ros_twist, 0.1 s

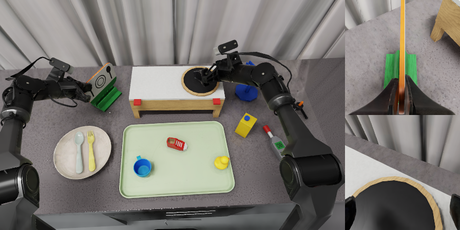R 528 -130 177, 65 56 -51, 57 -80 -15, 98. L 485 296 135, 61 -38 -69, -54 -84 -1, 5. Camera 4 -2 722, 53 0 -85, -2 -100 -1

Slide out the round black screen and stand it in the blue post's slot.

right_twist: {linear: {x: -0.004, y: 0.003, z: -0.064}, angular: {x: 0.00, y: 0.00, z: 0.00}}
right_gripper: {position: 0.098}
left_twist: {linear: {x: 0.002, y: 0.001, z: -0.013}, angular: {x: -0.03, y: 0.02, z: -0.01}}
left_gripper: {position: 0.000}
